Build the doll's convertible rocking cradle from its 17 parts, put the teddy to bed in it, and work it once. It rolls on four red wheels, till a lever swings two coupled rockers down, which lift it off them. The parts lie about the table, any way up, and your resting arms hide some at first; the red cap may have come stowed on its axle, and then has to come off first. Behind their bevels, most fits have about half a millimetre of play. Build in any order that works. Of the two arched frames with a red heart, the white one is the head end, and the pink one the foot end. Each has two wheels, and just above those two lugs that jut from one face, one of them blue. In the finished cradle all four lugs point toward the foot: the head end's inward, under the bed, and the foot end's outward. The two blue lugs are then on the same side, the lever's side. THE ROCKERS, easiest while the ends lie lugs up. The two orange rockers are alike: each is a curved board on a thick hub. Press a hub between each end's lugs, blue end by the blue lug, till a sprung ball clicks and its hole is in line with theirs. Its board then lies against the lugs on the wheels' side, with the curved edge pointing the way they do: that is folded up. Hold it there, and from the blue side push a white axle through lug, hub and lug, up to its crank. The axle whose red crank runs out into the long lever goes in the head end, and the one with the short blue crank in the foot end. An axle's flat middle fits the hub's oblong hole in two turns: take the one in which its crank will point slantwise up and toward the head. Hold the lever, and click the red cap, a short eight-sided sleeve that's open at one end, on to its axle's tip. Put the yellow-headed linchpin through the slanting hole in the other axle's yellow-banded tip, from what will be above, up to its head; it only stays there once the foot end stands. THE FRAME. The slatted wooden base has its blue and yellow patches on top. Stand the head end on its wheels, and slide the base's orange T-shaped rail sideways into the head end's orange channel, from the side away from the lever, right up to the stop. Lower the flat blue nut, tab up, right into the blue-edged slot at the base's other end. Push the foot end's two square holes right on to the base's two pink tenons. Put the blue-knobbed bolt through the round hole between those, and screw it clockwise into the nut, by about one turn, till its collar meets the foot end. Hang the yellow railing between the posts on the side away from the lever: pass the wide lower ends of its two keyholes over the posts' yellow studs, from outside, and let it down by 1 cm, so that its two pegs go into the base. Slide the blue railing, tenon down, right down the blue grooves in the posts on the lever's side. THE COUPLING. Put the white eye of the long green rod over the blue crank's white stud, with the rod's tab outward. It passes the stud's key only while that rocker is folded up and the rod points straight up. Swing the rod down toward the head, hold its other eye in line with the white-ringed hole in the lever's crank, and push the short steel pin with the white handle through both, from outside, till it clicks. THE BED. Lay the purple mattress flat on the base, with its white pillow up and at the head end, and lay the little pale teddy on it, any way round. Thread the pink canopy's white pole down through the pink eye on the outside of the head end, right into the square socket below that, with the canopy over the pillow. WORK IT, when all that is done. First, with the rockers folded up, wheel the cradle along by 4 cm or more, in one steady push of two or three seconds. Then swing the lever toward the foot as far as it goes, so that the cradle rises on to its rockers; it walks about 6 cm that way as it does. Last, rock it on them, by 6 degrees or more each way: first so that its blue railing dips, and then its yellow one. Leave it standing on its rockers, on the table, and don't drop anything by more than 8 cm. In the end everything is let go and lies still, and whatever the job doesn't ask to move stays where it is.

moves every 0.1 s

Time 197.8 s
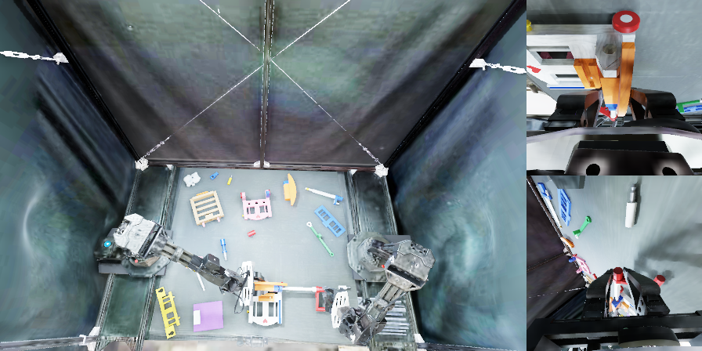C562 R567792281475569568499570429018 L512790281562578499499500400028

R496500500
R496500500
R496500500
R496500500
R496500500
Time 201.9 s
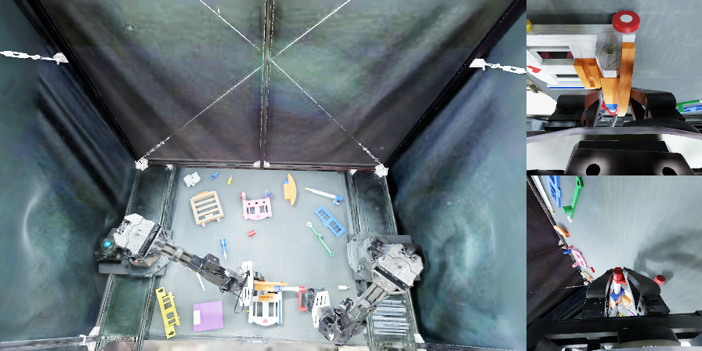C562 R550792281476569568500570429018 L512790281562578499499500400028

R494500500
R494500500
R494499500
R497499501
R498499500
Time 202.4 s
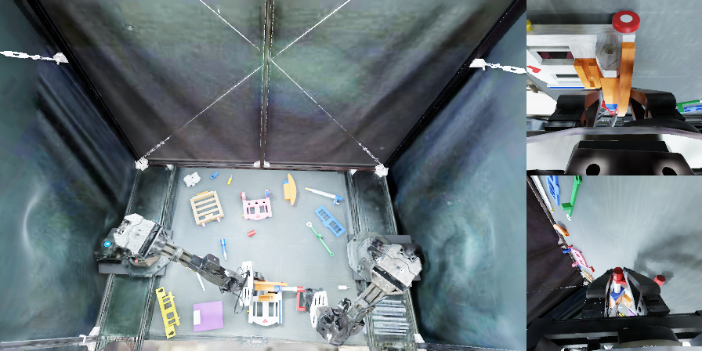C562 R548792281476569568499570429018 L512790281562578499499500400028

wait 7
R496500500
R494500500
R492499500
R491499501
R491499502
R491499502
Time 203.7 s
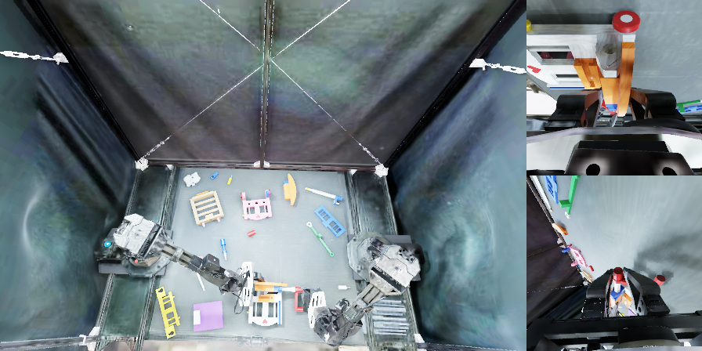C562 R546793280476569568499570429018 L512790281562578499498500400028

R491499502
R491499502
R490499502
R491499501
R491498501
